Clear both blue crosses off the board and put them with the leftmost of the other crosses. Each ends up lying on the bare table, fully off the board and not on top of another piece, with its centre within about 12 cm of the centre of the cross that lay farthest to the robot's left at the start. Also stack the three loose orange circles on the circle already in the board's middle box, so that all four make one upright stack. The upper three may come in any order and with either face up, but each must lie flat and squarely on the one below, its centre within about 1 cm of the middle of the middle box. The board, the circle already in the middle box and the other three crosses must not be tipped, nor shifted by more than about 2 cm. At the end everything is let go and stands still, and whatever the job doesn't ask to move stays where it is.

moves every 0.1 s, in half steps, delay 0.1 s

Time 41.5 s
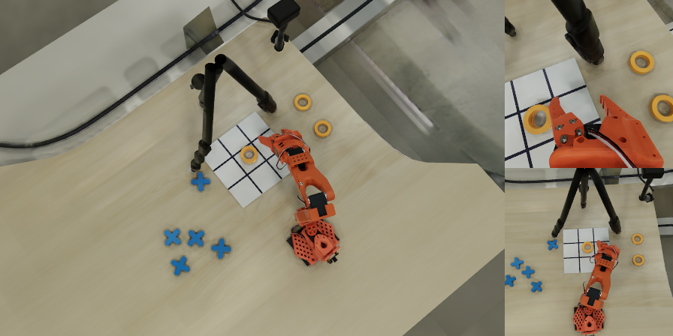C575 R514783350483578561596500527051

R560502544500528500500
R562504544498528500500
R553500545498522500500
R544498544498518500500
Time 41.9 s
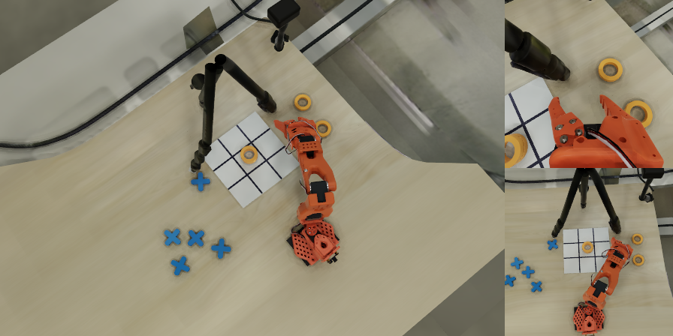C575 R524783359493577563599500510051

R535498538500514500500
R530500530500512500500
R525498523500510500500
R521504517500508500500
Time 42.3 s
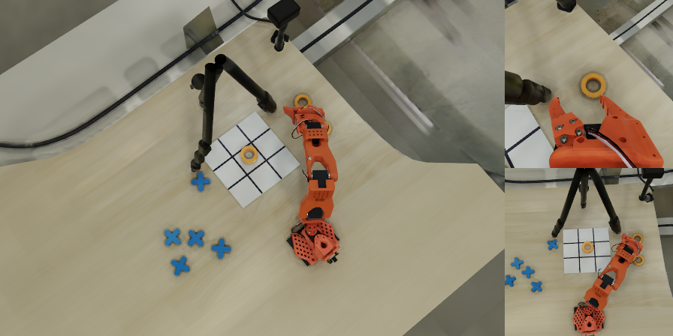C575 R529783366498577564600500502051

R516510514
R512512511
R512510511
R514506512504504499500
